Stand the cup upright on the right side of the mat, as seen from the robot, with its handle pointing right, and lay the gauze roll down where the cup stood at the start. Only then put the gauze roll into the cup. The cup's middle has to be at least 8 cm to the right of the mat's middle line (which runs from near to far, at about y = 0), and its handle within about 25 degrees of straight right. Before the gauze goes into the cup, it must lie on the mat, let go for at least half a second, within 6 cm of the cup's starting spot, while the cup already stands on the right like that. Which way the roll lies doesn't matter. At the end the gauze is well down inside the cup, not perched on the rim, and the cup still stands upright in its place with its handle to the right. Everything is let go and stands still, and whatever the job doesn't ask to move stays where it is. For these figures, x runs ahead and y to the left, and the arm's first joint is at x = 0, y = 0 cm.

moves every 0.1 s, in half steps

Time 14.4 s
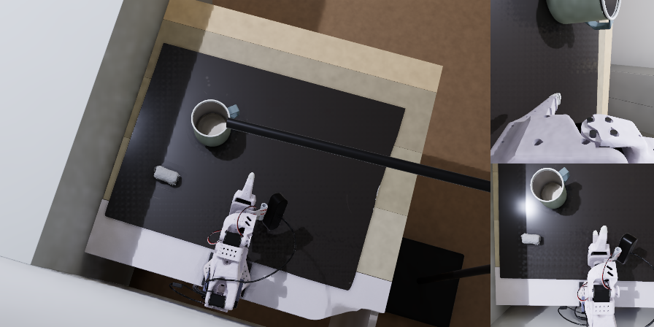C578 R507873316521555581481583448115

R495496514492494500491
R491488528486488499491
R482484543478482499480
R479484549472478497485
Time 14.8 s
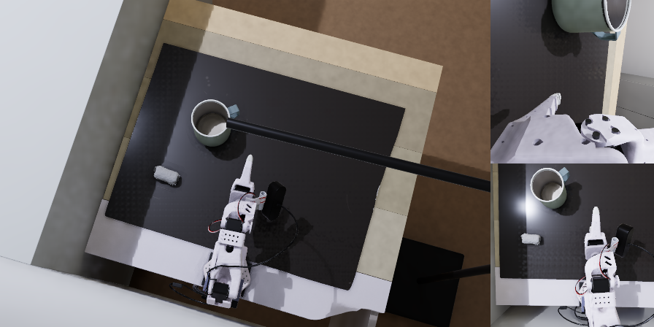C578 R505872321514566574486575435099

R473484555470474498475
R467484558468472496483
R463484554468472496476
R463484550472474495484
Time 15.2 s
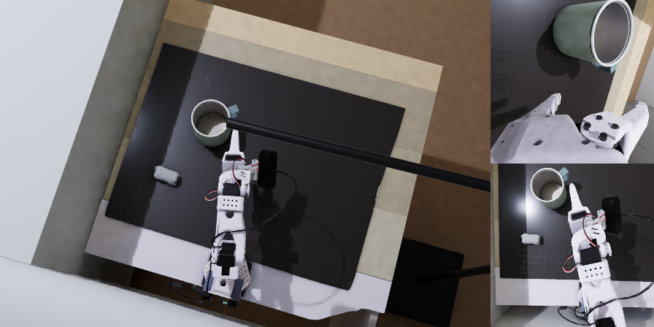C578 R499868332503581559502559419071

R464488546476476495480
R466488540478478495488
R470490534482482497485
R471490530484484497490
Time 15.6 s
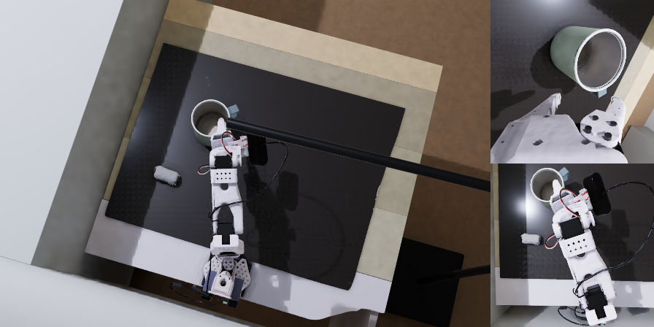C578 R492866339498589545516544412051

R475492525486486497489
R477494523490488499493
R489498515496494498500
R496500508
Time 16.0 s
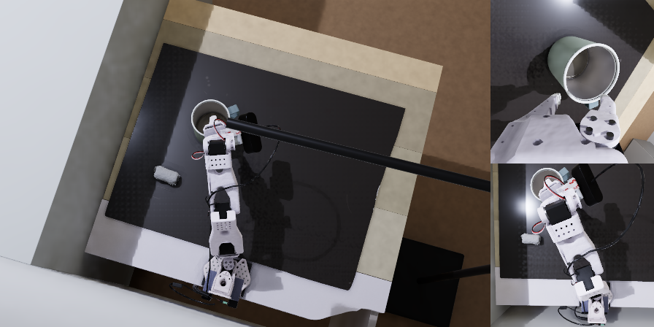C578 R489865342497592538522538410043

hold
hold
hold
hold
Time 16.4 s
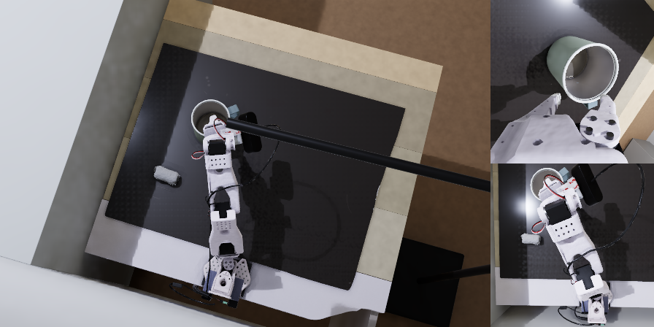C578 R489865342497592538523538410042

R504510500498486494500
R506520498491472486500
R508544500481478489500
R506566502476488493500
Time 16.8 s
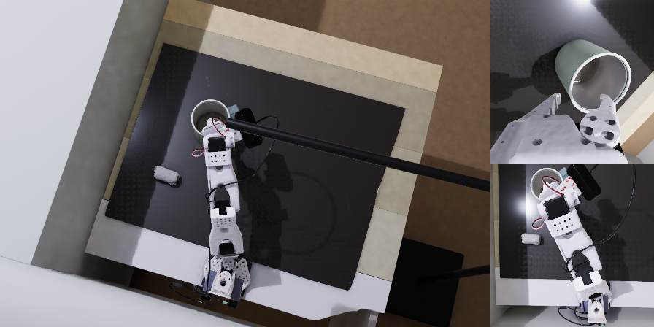C578 R489871341497596529540528413042

R504570504476496497493
R502566506480502499493
R499546516494502500474
R493518528512502501477
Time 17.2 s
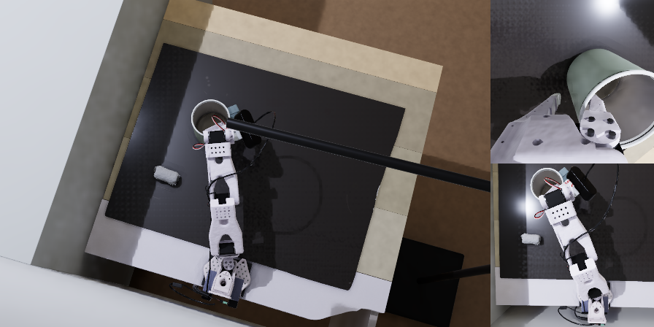C578 R489882342498598518541517411024

R495502520512502501471
R500500508504502502482
R500500504502502500493
R500500504502502500495
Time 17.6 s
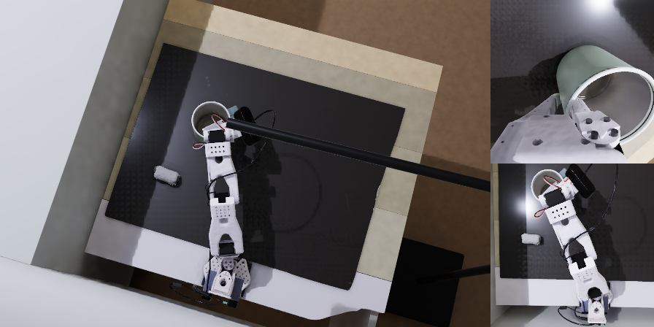C578 R488883344498598521541520411005

R500500504502502500495
R502498504502502500495
R502478496504500500495
R501454490508500502495
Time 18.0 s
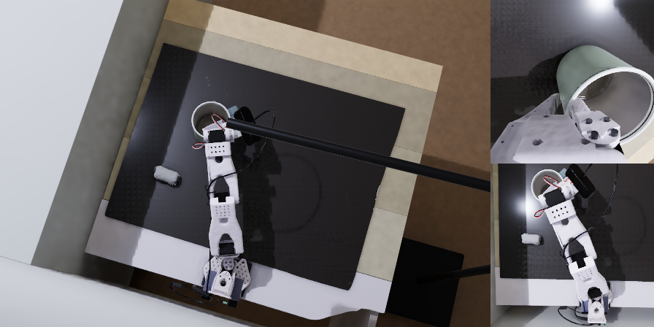C578 R488882343498598520541519411005

R502462492508502502495
R500470500510502501495
R500478504510500501495
R500478506510500501495
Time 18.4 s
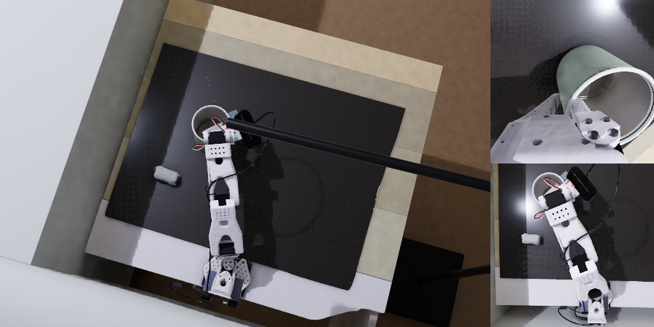C578 R489881341498599517541516410005

R500478508510500501495
R500478508512500501495
R500486504508500502495
R500494500
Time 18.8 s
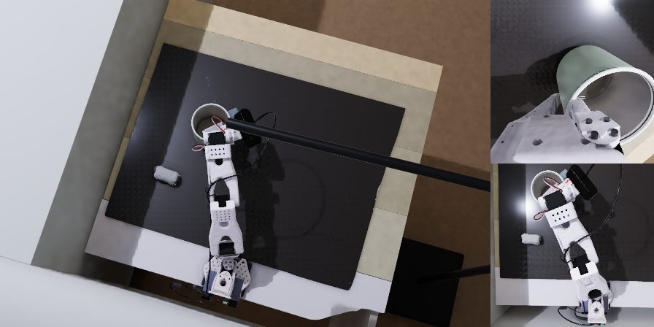C578 R488879342498598520541519411005

R500496502
R500496504
R500496502
hold
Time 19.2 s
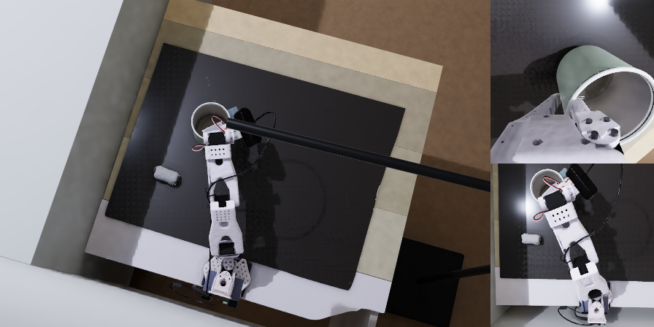C578 R488878342498597522541521411005

hold
hold
R529496482490508499495
R556492463480514497495
R585492438472524497495
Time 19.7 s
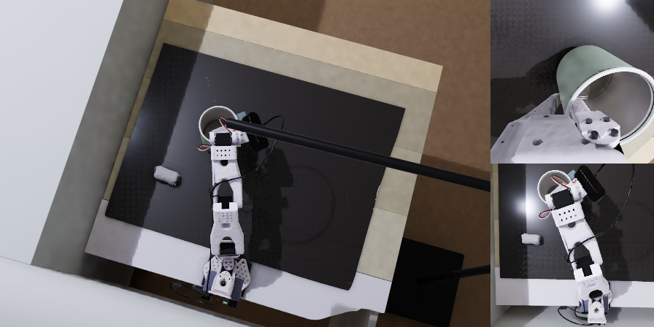C578 R495877338500599515535514407005

R600498425468528500495
R596498413476530501495
R587500409486532503495
R583500406494536502495
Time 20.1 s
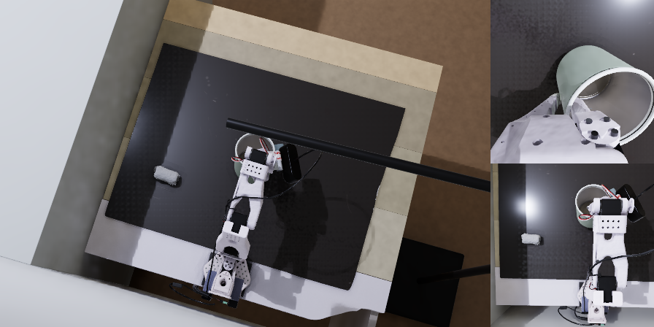C578 R513876321500600501514501401005

R585502403496540500495
R585502403498544500495
R583502404498546500495
R577508410496544502495
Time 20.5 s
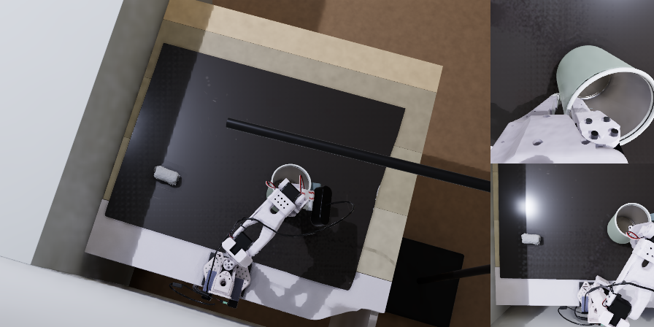C578 R530876302501600501485501401005

R572514412496542504495
R537528448494524506495
R511538481495510510495
R496538498495498510495
